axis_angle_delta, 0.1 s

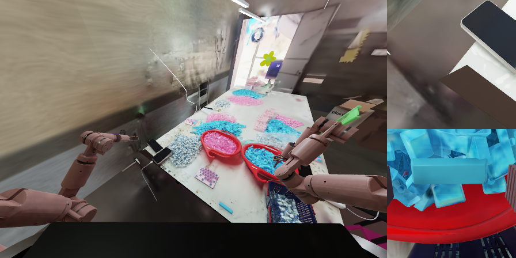R 433 -521 119, 0 0 -100, -46 -89 0, 65. L 628 446 180, 73 2 -69, 2 -100 0, 81. Base. Camera 57 2 704, 80 1 -61, 1 -100 0

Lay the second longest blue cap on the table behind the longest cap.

right position: -0.1 0.4 -1.3; rotation: 0.78 -0.47 -0.41 0.4; gripper: 6.5
left position: 0.0 0.0 0.0
base: 0.0 0.0 0.0
